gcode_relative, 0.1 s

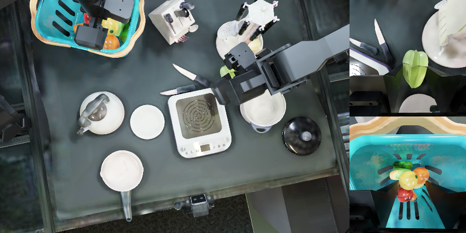R -191 -135 104, 1 0 -100, 89 -45 1, 59. L 6 164 27, -27 -25 -93, -38 91 -14, 40. Camera 125 -28 702, -7 2 -100, 22 97 0

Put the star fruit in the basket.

T1 G91 G1 X2.0 Y0.9 Z5.3 A2.1 B-0.3 C1.8 S85.8
T2 G91 G1 X-0.2 Y-1.5 Z4.3 A0.0 B0.0 C0.0 S35.4
